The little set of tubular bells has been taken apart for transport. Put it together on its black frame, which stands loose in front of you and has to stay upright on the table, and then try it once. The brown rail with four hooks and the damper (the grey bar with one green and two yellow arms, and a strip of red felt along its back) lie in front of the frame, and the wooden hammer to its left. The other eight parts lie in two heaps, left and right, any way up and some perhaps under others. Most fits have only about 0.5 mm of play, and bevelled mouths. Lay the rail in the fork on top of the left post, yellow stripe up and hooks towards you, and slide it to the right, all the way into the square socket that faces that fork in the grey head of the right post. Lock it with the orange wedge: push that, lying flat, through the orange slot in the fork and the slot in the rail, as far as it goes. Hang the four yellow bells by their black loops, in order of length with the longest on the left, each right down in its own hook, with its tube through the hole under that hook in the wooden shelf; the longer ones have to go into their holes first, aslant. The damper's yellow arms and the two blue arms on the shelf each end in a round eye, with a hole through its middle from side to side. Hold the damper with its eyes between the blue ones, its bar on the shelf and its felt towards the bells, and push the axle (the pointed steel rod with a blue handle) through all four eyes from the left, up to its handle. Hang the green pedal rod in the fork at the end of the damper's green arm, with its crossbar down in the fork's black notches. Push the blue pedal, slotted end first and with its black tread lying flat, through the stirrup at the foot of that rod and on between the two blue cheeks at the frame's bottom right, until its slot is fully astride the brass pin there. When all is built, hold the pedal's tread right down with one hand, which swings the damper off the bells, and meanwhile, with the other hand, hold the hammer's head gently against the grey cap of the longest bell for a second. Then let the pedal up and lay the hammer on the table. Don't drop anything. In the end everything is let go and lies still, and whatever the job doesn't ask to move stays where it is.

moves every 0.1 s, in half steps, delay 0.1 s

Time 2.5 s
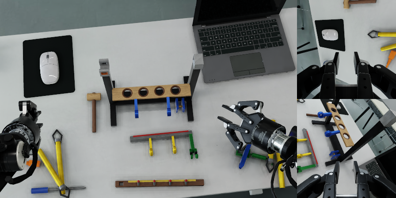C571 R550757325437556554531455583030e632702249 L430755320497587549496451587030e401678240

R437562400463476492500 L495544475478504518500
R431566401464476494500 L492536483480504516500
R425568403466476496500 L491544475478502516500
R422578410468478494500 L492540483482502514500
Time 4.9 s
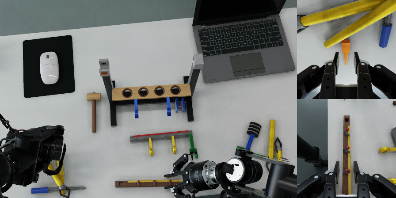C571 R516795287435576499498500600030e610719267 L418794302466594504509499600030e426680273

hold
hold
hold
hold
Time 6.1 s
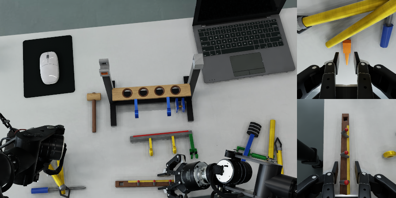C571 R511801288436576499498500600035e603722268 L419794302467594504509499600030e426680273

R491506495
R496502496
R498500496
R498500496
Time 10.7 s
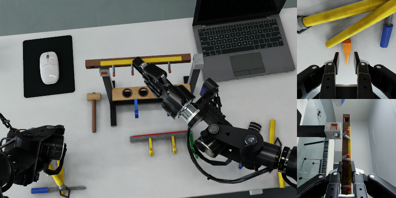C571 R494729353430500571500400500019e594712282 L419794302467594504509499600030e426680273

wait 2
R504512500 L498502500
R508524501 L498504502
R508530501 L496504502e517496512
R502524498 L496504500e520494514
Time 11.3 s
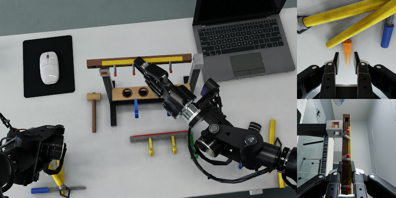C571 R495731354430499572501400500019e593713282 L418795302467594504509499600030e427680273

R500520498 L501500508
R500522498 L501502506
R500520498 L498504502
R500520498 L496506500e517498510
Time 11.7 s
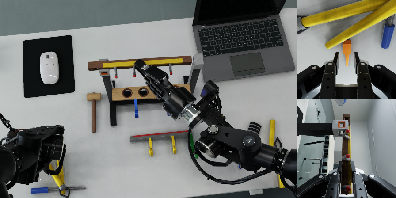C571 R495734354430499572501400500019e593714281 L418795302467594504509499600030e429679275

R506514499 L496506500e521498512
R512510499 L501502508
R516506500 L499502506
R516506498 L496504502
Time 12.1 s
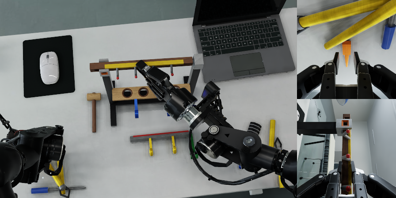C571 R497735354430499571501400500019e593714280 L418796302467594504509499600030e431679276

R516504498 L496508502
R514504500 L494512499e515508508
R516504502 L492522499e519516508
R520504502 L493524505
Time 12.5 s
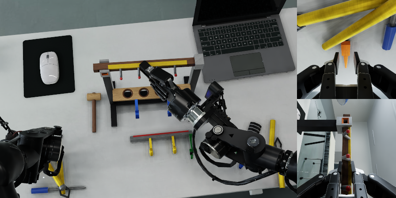C571 R499735353430499571501400500019e595714280 L416799302467594504509499600030e432680276

R514504502 L494524501
R508504501 L492520497
R504504500e503510492 L494514499
R504504500e503510492 L496510498
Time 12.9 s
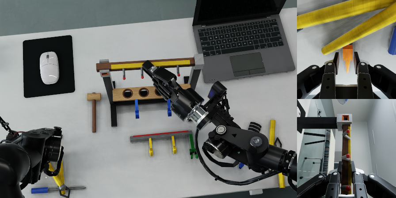C571 R500735354430500571500400500019e596714280 L415802303467594504509499600030e434683277

R504504502 L496506498
R502504500 L498504498
R502504500
hold
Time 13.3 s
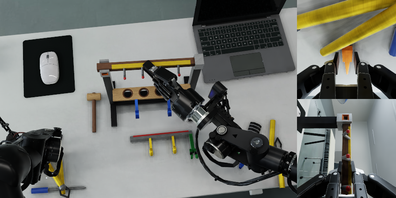C571 R501735354430499571501400500019e597715279 L415803302467594504509499600030e434685276

hold
hold
hold
R500502500500500498514 L498500500498500502469
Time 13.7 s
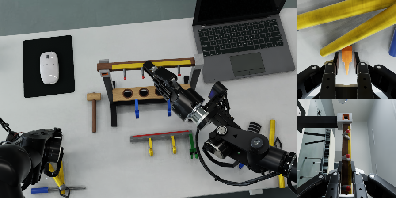C571 R501736354430499571501400500019e597715279 L415804302467594504509499600030e434685276

R500502500500500498514 L498500500498500502469
R500500500500500500511 L500500502500500500482
L500500500500500500483
L500500500500500500483
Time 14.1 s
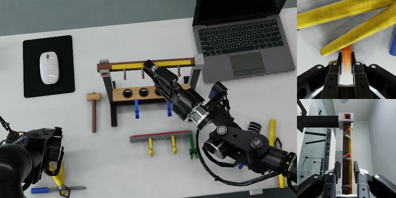C571 R501736354430500572500400500031e597715279 L415803302466594504509499600018e434685277

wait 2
R512498487 L500484500
R523498476 L500468500
R545504459494500499500 L502446504502504500490
R558506448488502501500 L505432507502510500490
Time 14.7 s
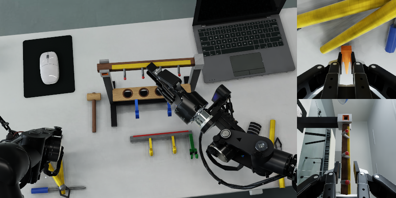C571 R504735350430500571501400501031e601714277 L416800302467594503510500599018e434680277

R582518437474504501500 L527412511502522500490
R597524431462502502500 L546398517502532500490
R610528432452506498500 L570392522502546500490
R612530436446510494500 L578394523502554500490e545392493
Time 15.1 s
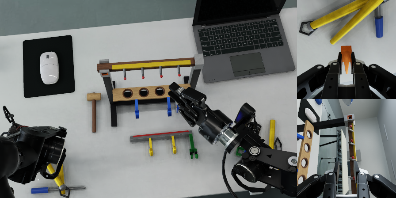C571 R519739337431515570503403523031e617708268 L423783302468594509529500596018e434664276

R607530442445514492500 L586400522502558500490e554400488
R607530448443520491500 L594404527504564500490
R602530451442526493500 L594410527504564500490
R598530453442528495500 L592412525502564502490
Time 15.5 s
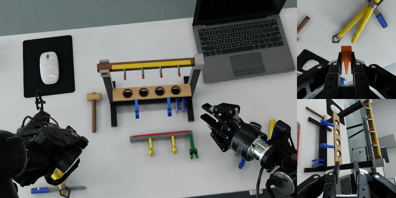C571 R540746325440547565505421562031e631694258 L441765306476595522566499575018e443646274

R594532454440534497500 L595414531502564502490
R593532458440538497500 L595416535504562502490
R589532460441544501500 L593416545504558500490
R589532464443550506500 L593418551502554500490e548454465
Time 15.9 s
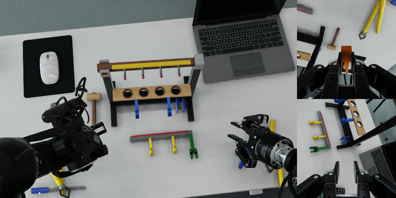C571 R559753314455574550525457587031e636682251 L461749311489595530593499538018e451633268

R587536464443554507500 L575430569504542502490e546474481
R586538466443556507500 L559444579506534503490
R585542465445560508500 L531468566504520500490
R582544467449562508500 L510486550502508500490
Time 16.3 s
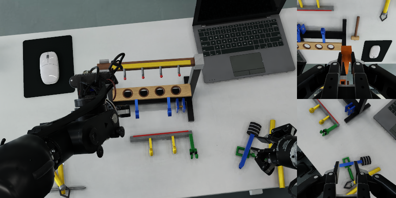C571 R575761306465589530561497579031e637677248 L476737324498594533600499509018e457628264

R567540474461550506500 L499498524
R555534480471538503500 L499500510
R547532479476534501500e497490508
R544530483478532501500
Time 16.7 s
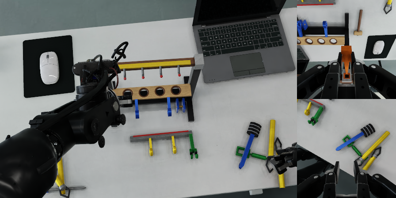C571 R588769300469594515584519551031e637676247 L476736328499594534600499507018e458630266

R541530491482530502500
R538536486482528500500
R534540484482528500500
R532538486482526502500
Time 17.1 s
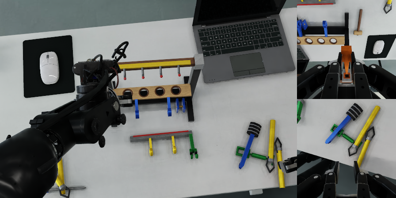C571 R596776297471595509592526528031e637676249 L476736328498594534600499507018e458630266

R528538487486520500500
R519534492490516499500
R511534493492514499500
R511538491492512501500
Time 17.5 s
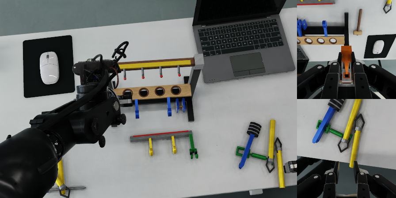C571 R602783295472596504595527512031e636679251 L476736328498594534600499507018e458630266

R509534491492510501500
R507528491494510501500e492504521
R503522494496506500500e492498521
R501510508498502500500
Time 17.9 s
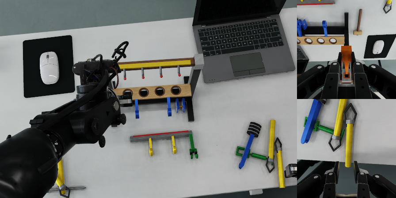C571 R604790292472596501596528503031e635681253 L476736328498594534600499507018e458630266

R495508507
R496512498498502500500
R496510498
R498510498498502500500e494496515
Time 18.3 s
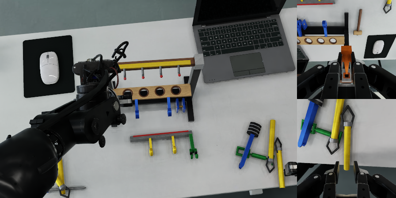C571 R604791294473596501596527501031e634682255 L476736328498594534600499507018e458630266

R500508498e494492517
R497502506
R495500506
R496500502
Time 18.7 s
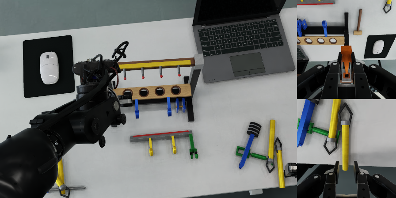C571 R605793293473596501596527500031e634682257 L476736328498594534600499507018e458630266

R496500502
hold
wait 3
R500502500 L499500506
L499500512
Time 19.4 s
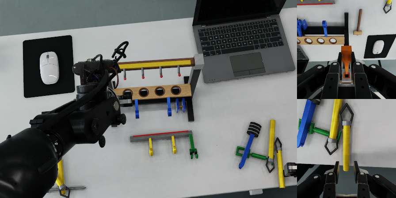C571 R604793293473596501596527500031e633682257 L476736328498594534600499507018e458630266

R500504500 L498500514
R498504500 L498502514
R498504498 L498502516
R500504498e494492513 L498502514
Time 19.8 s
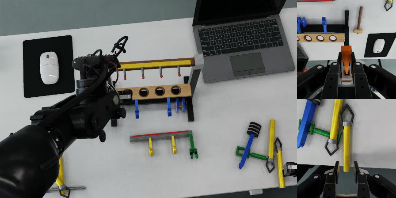C571 R604793294473596501596527500031e633682258 L476736331498594534600499507018e458631267

R500504498e492490515 L498500514
R499500508 L496500514
R497500506 L496502518
R500504500 L498502520
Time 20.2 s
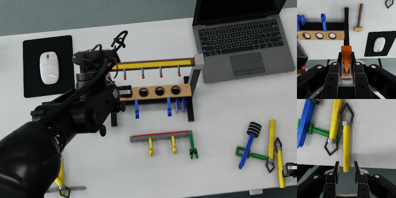C571 R604794293473596500596527500031e632681259 L476735334498594534600499507018e458633268

R498504502 L500502518
R498504504 L498500518
R500502504e492492515 L498500518
R500502502e492490515 L498502520
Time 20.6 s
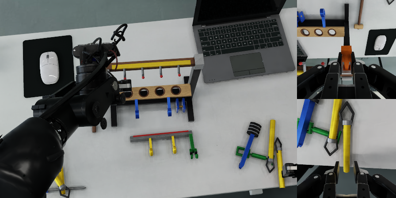C571 R604795293473596500596527500031e632682260 L476736338498594533600499507018e459635270

R499500508 L498502518
R497500508 L498500514
R500502504 L499500510
R498502502 L499500512
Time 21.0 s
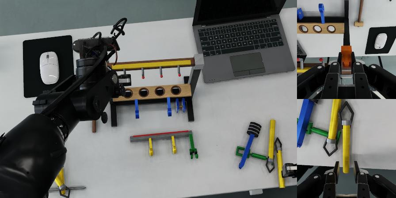C571 R604795293473596500596527500031e631681261 L475736341498594533600499507018e459636271

R498504502 L499500508
R500504502e492494515 L500500504
R498510502e490496519
R495514506
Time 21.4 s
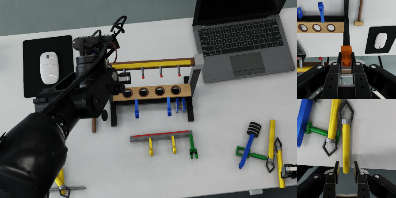C571 R603796293473596500596527500031e631681263 L475736342498594533600499507018e459637272

R491524505
R492532499
R492526497
R494518497
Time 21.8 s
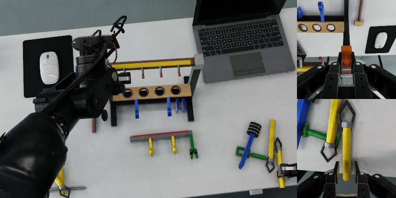C571 R602801294473596501596527500031e629684265 L475736342498594534600499507018e459637272

R500508500
hold
hold
hold
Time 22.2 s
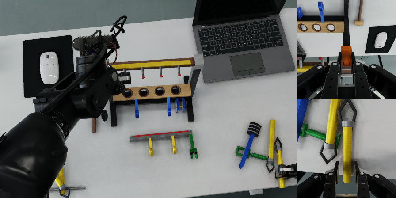C571 R601802294472596500596528500031e628685266 L475736342498594534600499507018e459637272

R502502500500502500469 L500500500500500500515
R500500504500502500469 L500500500500500500515
R500500502500500500481 L500500500500500500512
R502500500500500500485
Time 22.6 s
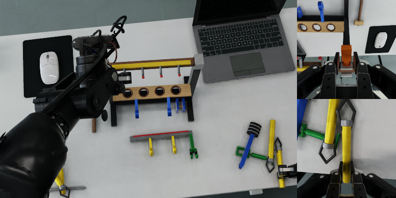C571 R601803294472596500596528500016e628685266 L475736342498594534600499507030e459637272

R500500500500500500485
R500500500500500500485
hold
R500484500 L501484494
R500468500 L501468488
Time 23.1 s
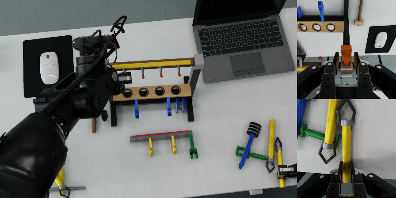C571 R601802293472596500596528500016e628684266 L475735342498594534600499507031e459636271

R496448504506500501490 L495452475
R489434509512500501490 L490444465498496502500
R463422522526500503490 L468478448496492504500
R440416533536498504490 L449518438498490504500
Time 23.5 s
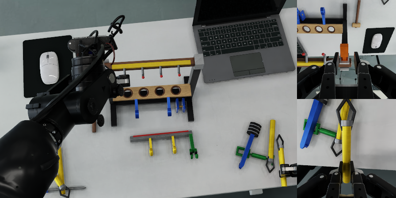C571 R599792294472596506596528502016e631678261 L473728336497595532600500509031e458631267

R415420537544496505490 L433564422491482507500e497492492
R406430544550496504490 L427588419487476509500e507510511
R397442540554494506490 L427606421484474512500
R395452536555494508490 L428614423483472512500
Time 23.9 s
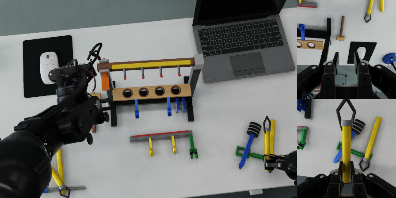C571 R583777304470588537595526514016e633673257 L460740322488596526597506523031e456630266

R394462530553494508490 L428620425483472512500
R394470528553492508490 L428624427483472512500
R390474530553492508490 L432630428483472510500
R394478532552494506490 L433632434483474510500
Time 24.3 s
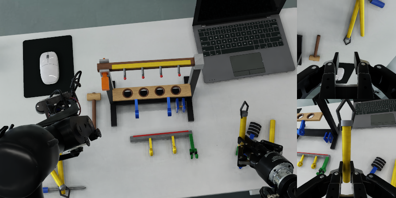C571 R563767314465563570594520529016e630685262 L445764309476596513589517541031e456643275

R430492514528496505490 L461582457487486505500
R459498527534506502490e489658372 L467572468492490503500
R455500539542508501490e455646402 L461586475493488505500
R434508533536504506490 L465582472493490505500
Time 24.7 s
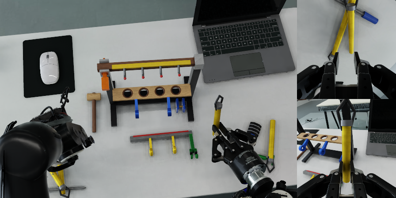C571 R547761321459538583591512539016e626710253 L435782302471596504583523550031e453658281

R417494539533498508490 L480560480496494502500e477560505
R422486547532498506490 L491530491e480530500
R430486548530498503490e424560493 L493510493
R442488546524498503490e431552486 L496500500
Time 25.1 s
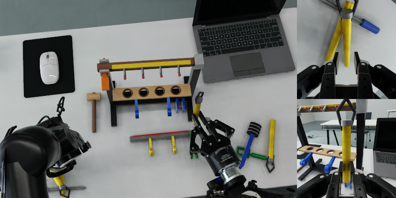C571 R532760330458515589591504542016e612726250 L432791299470595501581526552031e450669282

R455498541516500504490
R466498532512500503490
R477494528508500503490
R486494520e472518485
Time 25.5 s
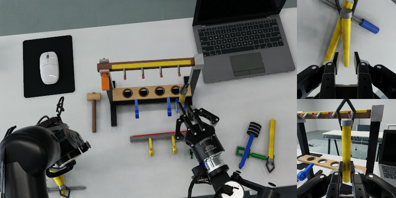C571 R524759337457504590590501543016e602733250 L432791299469595501581526552031e450669282

R490494519504500500490e474518477
R497504510
R495504506502500500490
R498500504
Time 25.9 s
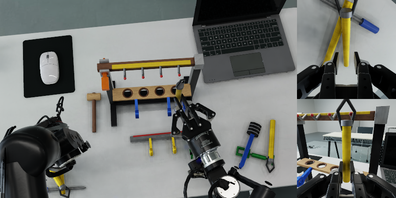C571 R522759340457502590590500543016e598736249 L431791299469595501581526553031e450669282

hold
hold
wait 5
R502500502 L498508500500500500491
R502500504 L496516498500500500491
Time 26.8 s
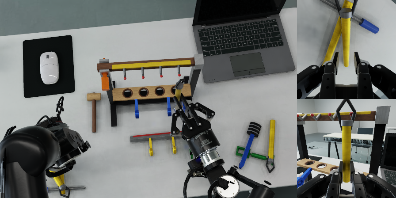C571 R522759341456501590590500544016e597736249 L431792299469595501581526553030e450669282

R500502514 L494522497498500500494
R499502524 L492524499
R499500528e483504506 L492526499
R499500528e483504506 L492530497
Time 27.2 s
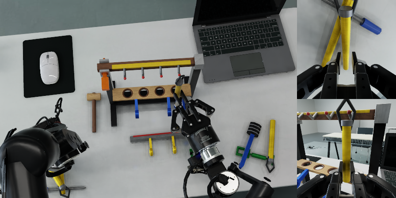C571 R522759344456501590590500544016e596736251 L430795299469595500581526553023e449673282

R499506522 L494526497
R498504520 L496522496
R499506512 L498514498
R500510504 L500510498e488512497
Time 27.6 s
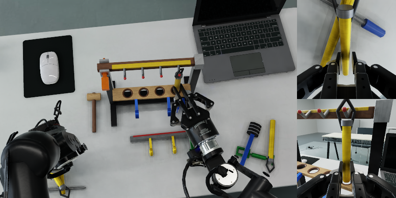C571 R522760348456501590590500544016e593736252 L428800299469595500581526553023e448677282

R500516500 L502506500e488508497
R498516500 L498502498
R498510500
R498504498
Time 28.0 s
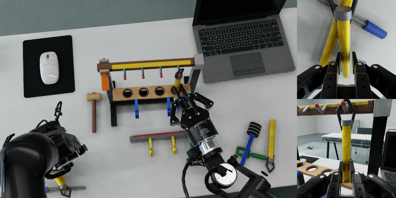C571 R522762349457501590590500543016e592736252 L428801299469595500581526552023e447678282

hold
hold
hold
hold
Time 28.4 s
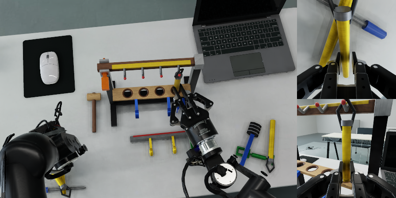C571 R522762349456501590590500544016e592736252 L428801298469595500581526552023e447678282

hold
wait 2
R502502500502500500515 L500500500500500500477
R502502500502500500515 L500500500500500500477
R500502500500500500513 L500500500500500500484
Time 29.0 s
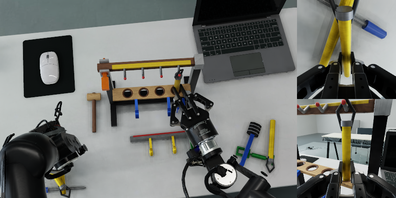C571 R522762349457501590590500543022e592736252 L428801299469595500581526552016e447678282

L500502500500500500484
L500502500500500500484
hold
hold
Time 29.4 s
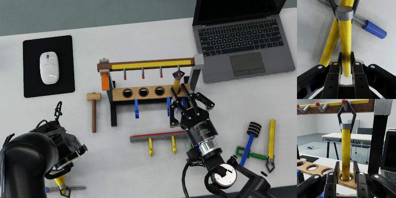C571 R522762348456501590590500544029e592736252 L428801299469595500581526552016e447678282

R506500487 L500486500
R513500471 L500470500
R527502455501494494500 L503450506503494494490
R536504446501490488500 L507440509505490491490
